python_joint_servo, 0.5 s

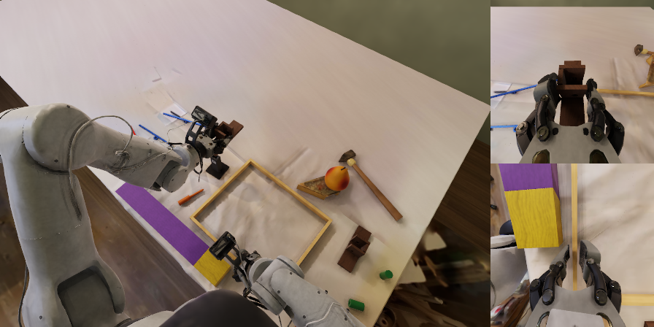R joints -5 -73 -5 -109 -14 4 58, 274 129 36, 0 51 -86, 100 -1 0, 18. L joints -62 -54 103 -117 -56 6 47, 520 418 166, 94 8 -33, 8 -100 0, 48. Camera 177 17 868, 38 33 -86, 66 -75 0
right.servo_j([-0.082, -1.267, -0.089, -1.898, -0.253, 0.070, 1.012])
right.gripper.move(0.018)
left.servo_j([-1.082, -0.940, 1.806, -2.039, -0.985, 0.106, 0.814])
left.gripper.move(0.048)

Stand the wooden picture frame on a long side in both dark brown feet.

right.servo_j([-0.112, -1.302, -0.118, -1.855, -0.287, 0.071, 0.992])
right.gripper.move(0.017)
left.gripper.move(0.004)
